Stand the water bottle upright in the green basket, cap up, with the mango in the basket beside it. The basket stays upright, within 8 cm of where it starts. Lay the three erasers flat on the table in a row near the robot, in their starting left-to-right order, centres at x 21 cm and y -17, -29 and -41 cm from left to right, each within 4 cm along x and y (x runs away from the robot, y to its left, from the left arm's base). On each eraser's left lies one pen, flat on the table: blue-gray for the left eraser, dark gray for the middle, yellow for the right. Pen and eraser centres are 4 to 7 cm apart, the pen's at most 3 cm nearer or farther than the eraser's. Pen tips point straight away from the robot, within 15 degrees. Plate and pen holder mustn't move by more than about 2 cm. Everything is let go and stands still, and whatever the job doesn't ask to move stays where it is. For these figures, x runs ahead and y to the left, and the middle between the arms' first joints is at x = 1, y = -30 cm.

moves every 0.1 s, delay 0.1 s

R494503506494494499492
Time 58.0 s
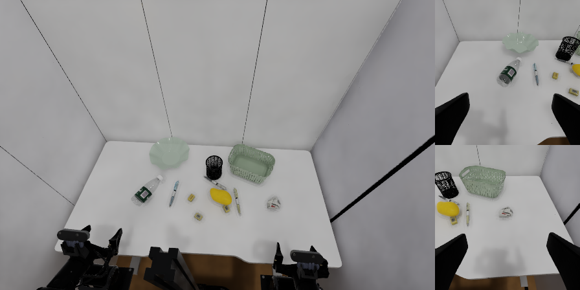C551 R567682296511549586599493492100 L412678304508547588600500492100

R488507512488488498492
R476514524476478495500
R467517534468472492500
R457521544464469489500
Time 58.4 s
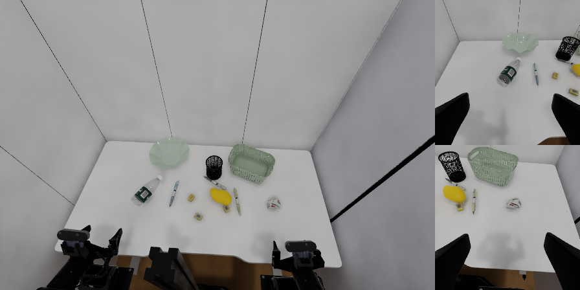C551 R564685299503560580600491504093 L412678304508547588600500492100

R451523550463468487500
R448525554469471488500
R449526557474474489500
R447527557481476493500
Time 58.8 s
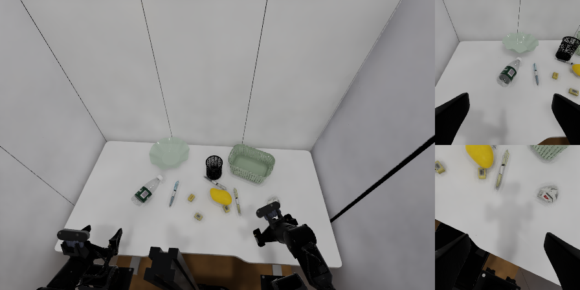C551 R549694314489590543590490543093 L412678304508547588600500492100

R447528557486478495500
R447529557491480497500
R447528557495481499500
R447527556498483500500
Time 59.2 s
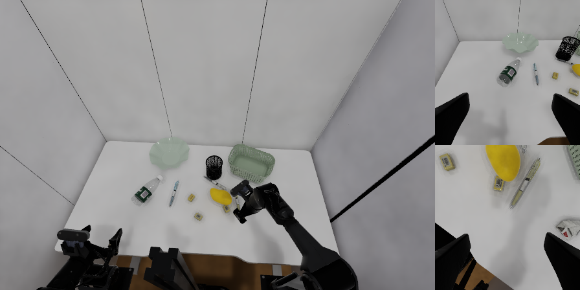C551 R531705336488598518573496568093 L412678304508547588600500492100

R448527555500484501500
R455524548501486502500
R461521541502488503500
R471515530502491503500
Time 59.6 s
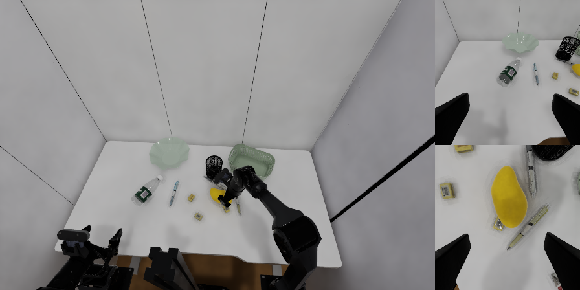C551 R516714354485598514561498580093 L412678304508547588600500492100

R478511523503493502500
R487507513502496501500
R493504507
R496502503
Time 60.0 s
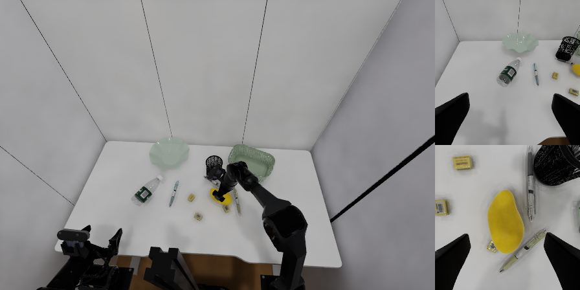C551 R510718361482597515555497583093 L412678304508547588600500492100

R497501502
R497501502
R498502502
R498502502
R498502501
R498502501
R498502501
R498502501
R498502501
R498502501
R498501501
hold
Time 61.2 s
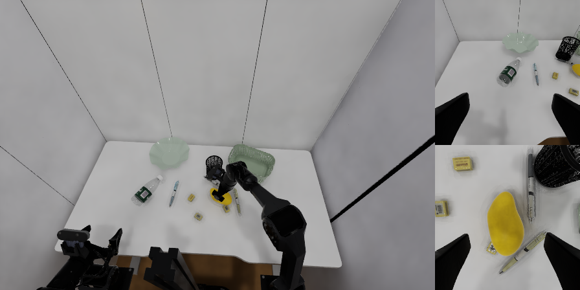C551 R509718361482597515555497584093 L412678304508547588600500492100

hold
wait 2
R499510500500496500500
R499520499500492500500
R498531499500492500500
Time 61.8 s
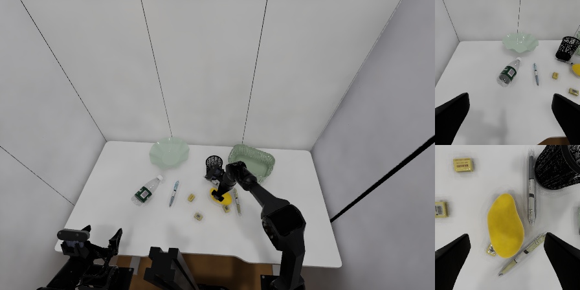C551 R509719362481597516554497584093 L412678304508547588600500492100

R499538498500493500500
R499537499500496500500
R499532500
R500523500
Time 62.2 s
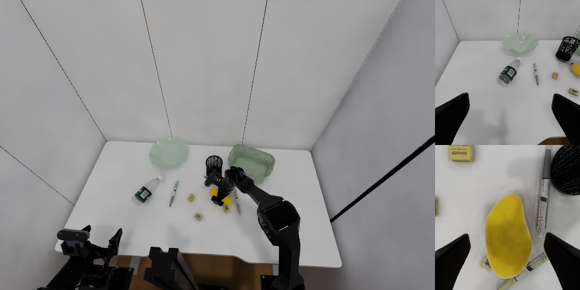C551 R507729361479597514546497589093 L412678304508547588600500492100

R500517500
R501510499
R502506499
R503504498
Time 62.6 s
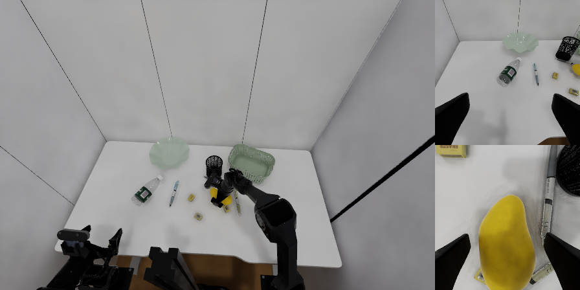C551 R506735362479597515546496589093 L412678304508547588600500492100

R503503497
R503503497
R503503497
R503503497
R503503497
R502502498
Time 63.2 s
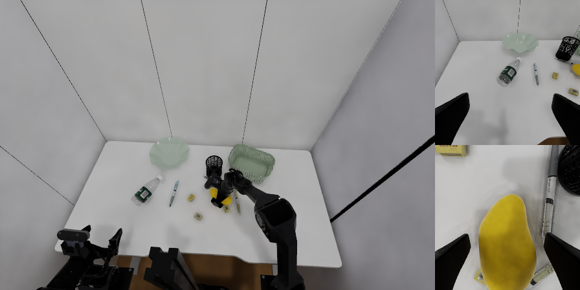C551 R507736362479597515546496589093 L412678304508547588600500492100

R502501499
R502501499
R502501499
R501501499
R501501499
R501501499
R501501499
R502501499
R501501499
hold
R501501499499500500494
R501501499499500500494
R501500499499500500488
R501500499499500499488
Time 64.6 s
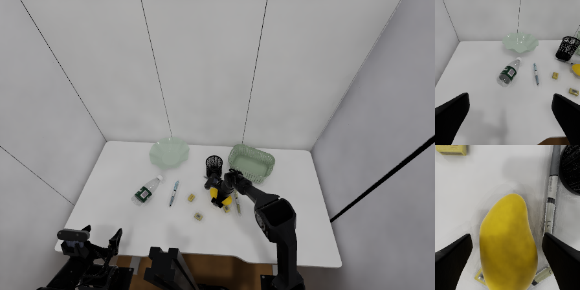C551 R506736362479597514545497589088 L412678304508547588600500492100

R501500499500500499488
R501500499500500500488
R501500499500500500488
R501500499500500499488
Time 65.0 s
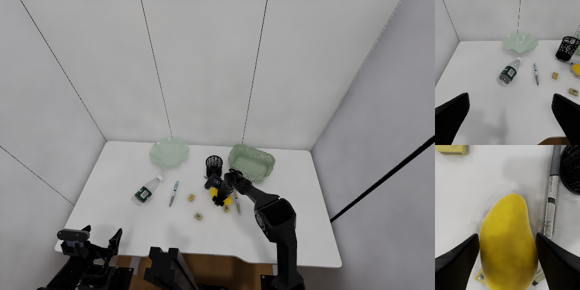C551 R506736362479597514545497589067 L412678304508547588600500492100

R500500499500500500488
R501499500500500500488
R502499500500500500488
R501499500500500500488
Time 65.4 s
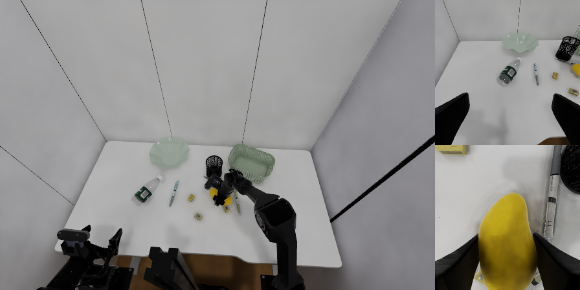C551 R507736362479597514545497589061 L412678304508547588600500492100

R500500500500500500494
R500500499500500500494
R501487500500500500494
R501474502500500500504
